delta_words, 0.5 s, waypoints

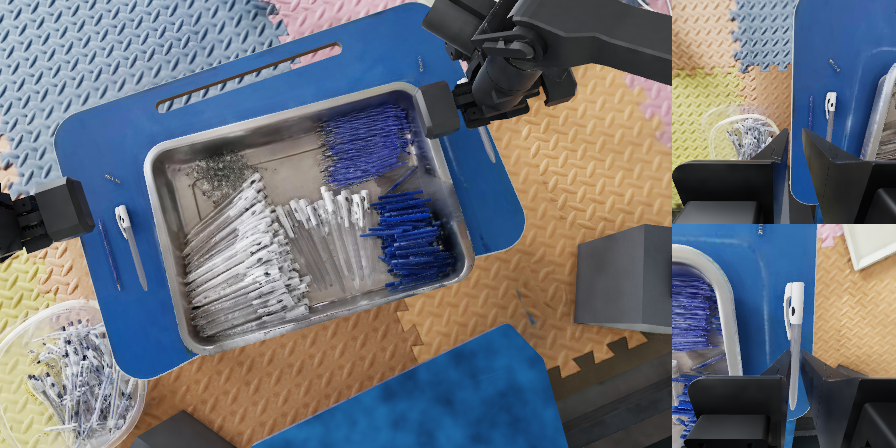R 190 692 265, 1 100 -1, 96 0 28, 6. L -359 642 100, -5 99 13, 94 1 34, 13. Camera 761, 0 98 17, 100 0 0

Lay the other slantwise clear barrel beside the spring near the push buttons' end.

R right 6 down 1 away 1 ccw 1 close 6 L right 0 tipaway 0 open 1
